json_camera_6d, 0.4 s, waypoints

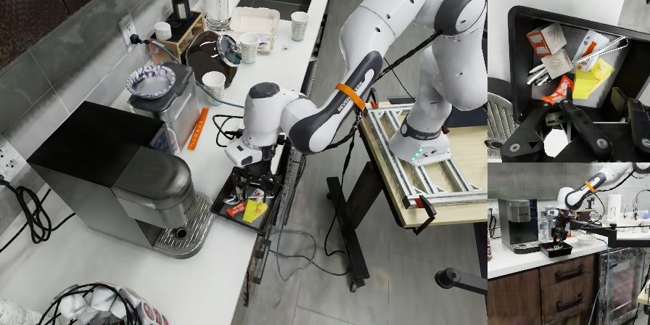R 32 102 891, -4 77 64, 97 18 -15, 56. Camera 833, 0 -60 -80
{"arm": {"position": [0.032, 0.102, 0.891], "rotation": [0.228, -0.618, 0.752, 0.973, 0.179, -0.147], "gripper": 0.056}}

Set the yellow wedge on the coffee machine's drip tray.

{"arm": {"position": [0.024, 0.131, 0.916], "rotation": [0.223, -0.613, 0.758, 0.974, 0.179, -0.142], "gripper": 0.056}}
